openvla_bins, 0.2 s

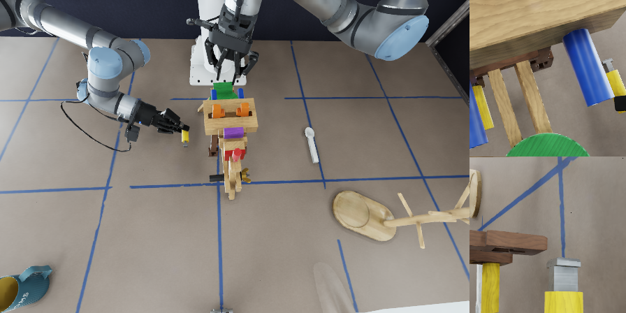R -184 -99 725, 86 32 40, -50 34 79, 22. L -24 -224 561, -21 52 83, -96 -27 -8, 42. Camera 703, 5 -41 -91

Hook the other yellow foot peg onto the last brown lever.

158 125 127 128 128 128 0 128 128 128 128 128 128 122
